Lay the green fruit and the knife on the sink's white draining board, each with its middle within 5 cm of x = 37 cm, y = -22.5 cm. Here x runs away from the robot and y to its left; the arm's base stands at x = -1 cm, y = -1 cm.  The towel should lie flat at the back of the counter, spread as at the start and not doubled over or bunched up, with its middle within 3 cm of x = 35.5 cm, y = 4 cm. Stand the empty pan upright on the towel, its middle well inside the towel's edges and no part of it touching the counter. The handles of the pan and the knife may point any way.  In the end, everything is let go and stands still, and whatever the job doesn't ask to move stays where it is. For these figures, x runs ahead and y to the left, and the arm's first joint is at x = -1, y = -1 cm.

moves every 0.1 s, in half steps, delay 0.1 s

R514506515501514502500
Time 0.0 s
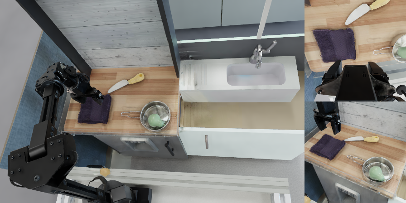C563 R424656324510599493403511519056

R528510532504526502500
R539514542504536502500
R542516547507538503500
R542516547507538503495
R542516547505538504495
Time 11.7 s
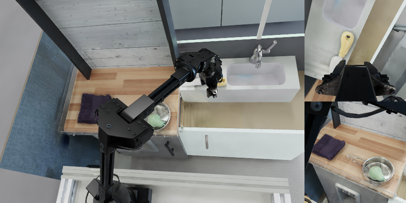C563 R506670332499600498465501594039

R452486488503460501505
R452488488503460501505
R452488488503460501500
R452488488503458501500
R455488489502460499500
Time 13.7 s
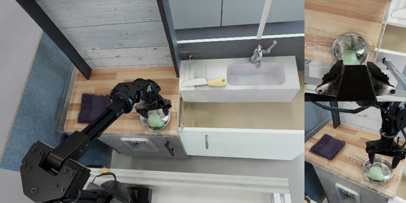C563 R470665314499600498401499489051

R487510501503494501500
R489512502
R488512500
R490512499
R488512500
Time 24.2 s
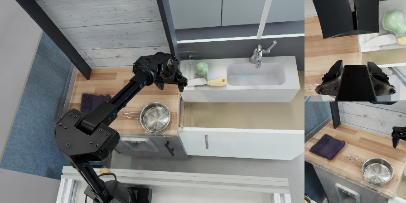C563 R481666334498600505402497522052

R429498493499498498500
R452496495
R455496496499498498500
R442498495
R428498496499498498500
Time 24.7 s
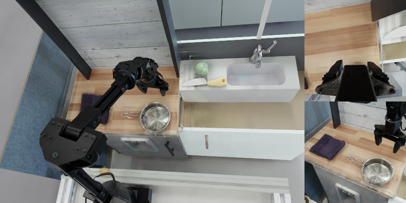C563 R467667333498600503403497524052

R452496500
R454496499
R442498495501502497500
R427498494
R453496497
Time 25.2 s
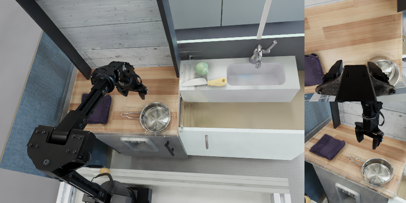C563 R451667332498600502403498526052

R454498499499496498500
R441500497
R427500494499498498500
R453500494
R455500496
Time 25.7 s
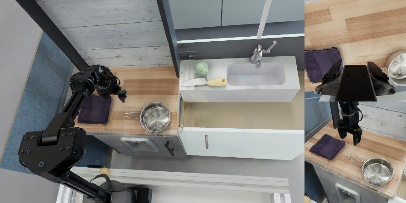C563 R436668331498600501404498526052

R440502496498500497500
R428502496
R451500498
R460502497
R458502501499502498500
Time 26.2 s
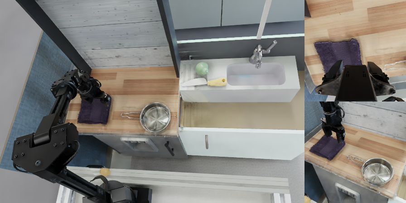C563 R423668329499600500404499527052

R455502500
R464502499
R474500500
R487508501
R494512502
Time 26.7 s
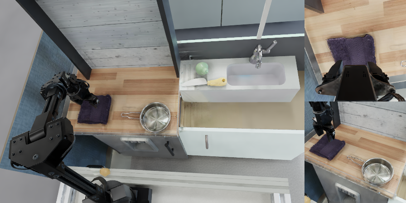C563 R414669329498600500404498527052

R498512504
R498512504
R498514501
R497512502
R499510503
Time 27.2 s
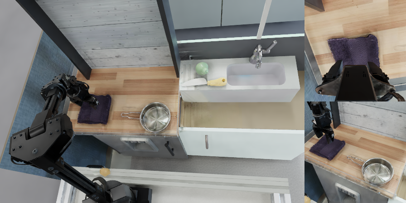C563 R412672329498600499404499527052

R499504503
hold
R502498503
hold
R502498503
hold
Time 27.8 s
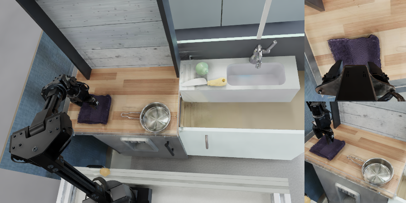C563 R412673329499600500404499527052

hold
hold
R504520500
R507542500
R507542500
R507536496
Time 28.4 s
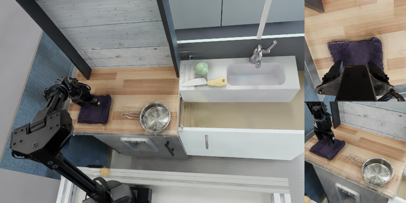C563 R412678330499600501404498527052

R525518513
R545506526
R560502538
R569506541
R568506542
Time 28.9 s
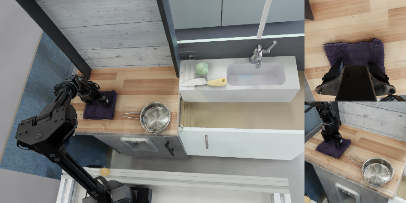C563 R418681335499600502403498525052

R563506538
R543506522
R538506518
R539506520
R540506522
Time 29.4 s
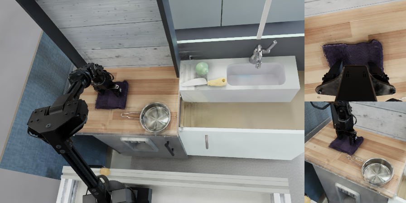C563 R428681343500600503403499525052

R533506514
R528506510
R524506508
R523506506
R523504506
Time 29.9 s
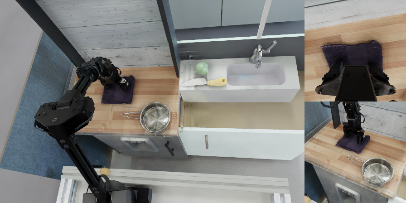C563 R434681347500600503403499526052

R523506506
R523504506
R521506503
R516504502
R511506498
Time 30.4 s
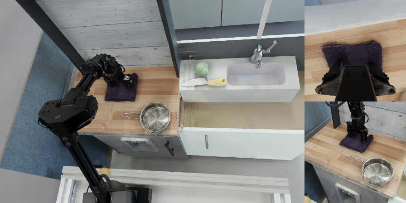C563 R436681349500600503403499526052

R509506496
R511504498
R511504498
R509506496
R508504497
R506502498
R503502498
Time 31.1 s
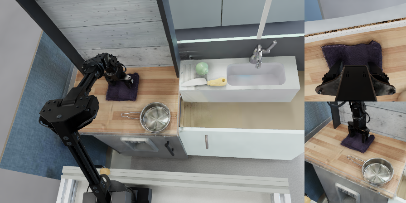C563 R438681349500600502404499526052

hold
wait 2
R507480496
R512460492
R518460491503490501500
R520466490506480501500
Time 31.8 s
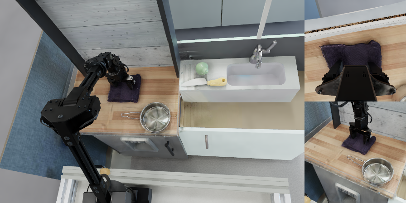C563 R440679348500600499403500525052

R529472479503474501500
R536476472503470501500
R544476469503470501494
R550476467504468500494
R550476467506468501492
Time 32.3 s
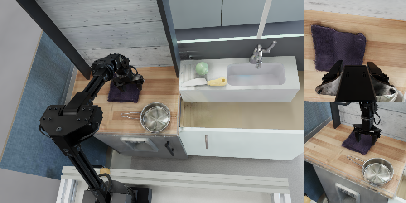C563 R449675341500600498400500496049

R551476465506468501495
R550476467504468500494
R550476467504470500500
R550476467504470500494
R551476465504468500500
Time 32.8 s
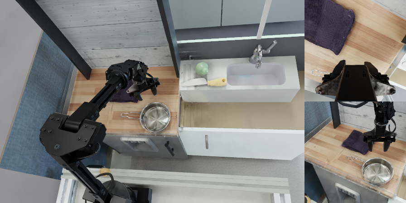C563 R463672333500600499407499464039

R547478465504470500495
R541480471504478500500
R527484480502484499500
R522488483502484499500
R520492487502480499500
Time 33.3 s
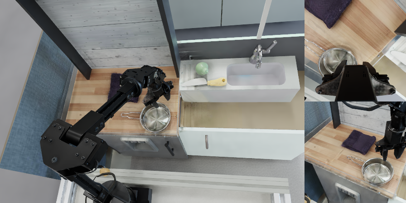C563 R474669325499600499418499443034

R512492490502488499500
R504500495
R502504499
R502506499
R502508499
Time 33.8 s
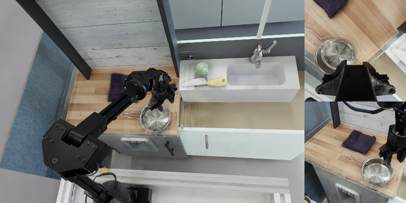C563 R476670323499600498422498437034

R501508502
R501508502
R498504501
R498498504
R498496504
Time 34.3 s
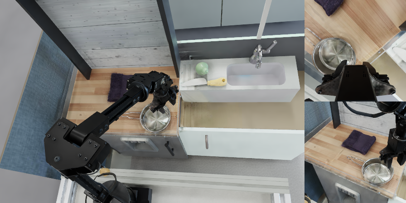C563 R477672322499600498422498437033

R498496504
R498496504
R498496504
R499496503
hold
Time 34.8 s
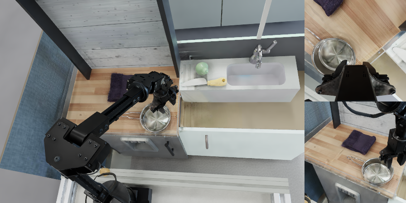C563 R477672322500600499422499437033

hold
R490520499
R482540497
R485542495
R492540498
R496522500498500501467
R496508500498500501467
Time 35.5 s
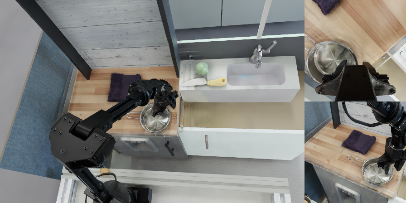C563 R476679322500600500422501437026

R496502500500498500482
R498504497497494499495
R500504496497496499495
R500502496497496499495
R501482497
R503462501
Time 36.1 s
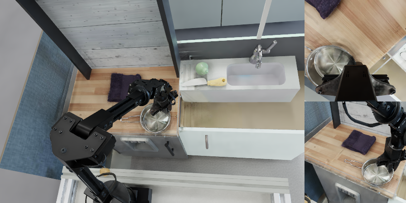C563 R475679323500600502421501439006

R505454504
R504456502
R504468502
R504484502
R503492505
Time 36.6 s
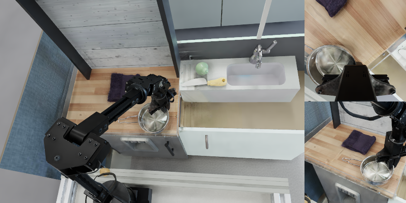C563 R475674321499600498422498437005

R503492505
R502490503
R502494503
R501496502
R501496502
hold
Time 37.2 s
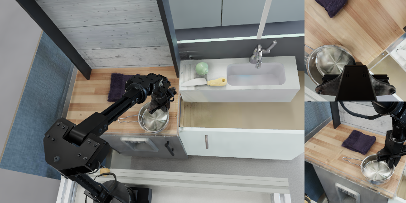C563 R475673322499600498422498437005

hold
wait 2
R482502516500504500496
R466500536502506499496
R452502550501504502496
R445504555499504503496
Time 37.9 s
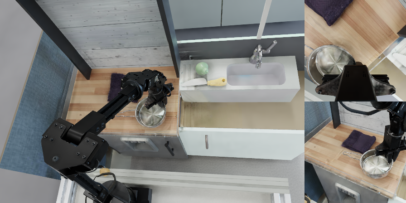C563 R472671327500600501420501440005

R447506551498504501496
R447506551498504501496
R445506552498506501496
R447506551498504501496
R446508549498504501496
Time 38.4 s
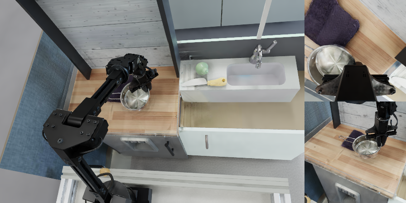C563 R460671340499600502416500447005

R453508545498506501496
R458508539
R468508528497502499496
R476516518
R480522513
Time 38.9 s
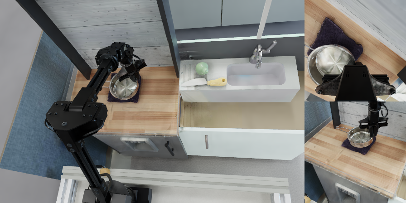C563 R451671349499600501413500450005

R485522510
R488518510500502500496
R489514509
R492516505
R492520503
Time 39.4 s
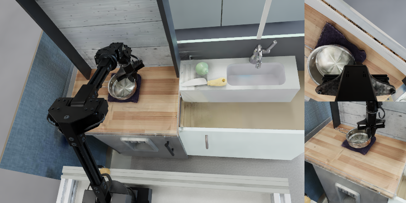C563 R449675351499600499413499451005

R495520503
R494514502
R494512499500498500520
R496510500500500500520
R494508502500500500514
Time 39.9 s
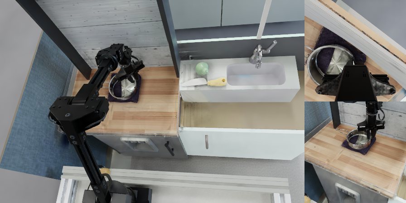C563 R449676351499600500413499451016

R496508500
R494508499
R497506499
R497504499
hold
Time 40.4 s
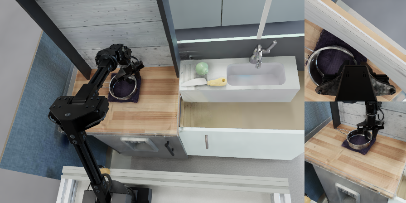C563 R449677352499600500413499451024

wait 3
R500474500
R500446500
R499418484500500500517
R499396472503500501517
R497414466503500501524
R496440467503500501516
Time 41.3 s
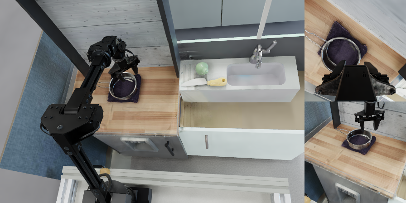C563 R448663349499600500413499451044

R498470478500500500508
R498490489
R498498494
R498498494
R501498494
R500498496
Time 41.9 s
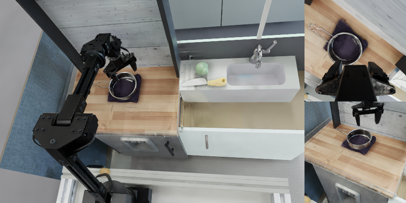C563 R448658346499600501413500451055

R500498496
hold
hold
hold
hold
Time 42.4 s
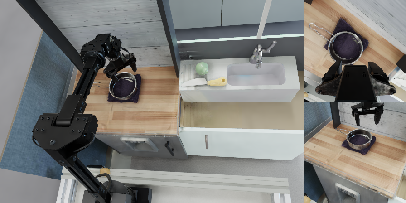C563 R448657345499600500413499451055

hold
hold
hold
hold
hold
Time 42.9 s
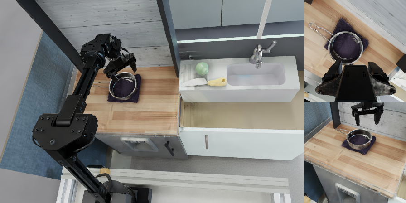C563 R448657345499600500413499451055

hold
hold
hold
hold
hold
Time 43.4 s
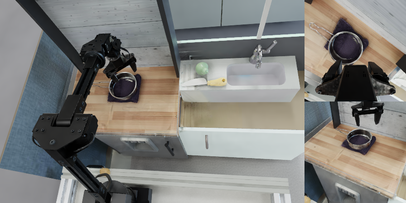C563 R448657345499600500413499451055

done
